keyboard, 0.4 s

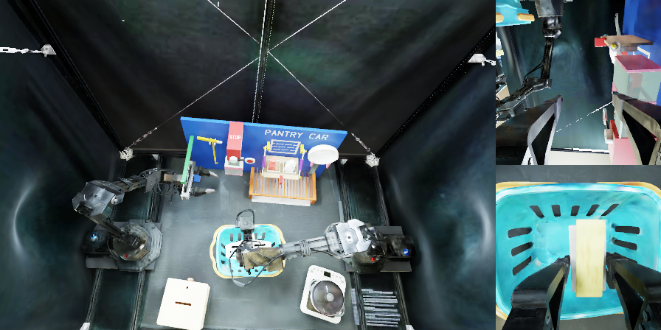R 56 1068 205, 8 92 38, 99 -10 4, 36. L -86 1038 435, 99 9 -9, 9 0 100, 53. Camera 1244, 4 89 45, 100 -5 0

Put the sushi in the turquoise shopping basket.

R> a1 f33 w1 j1 x36
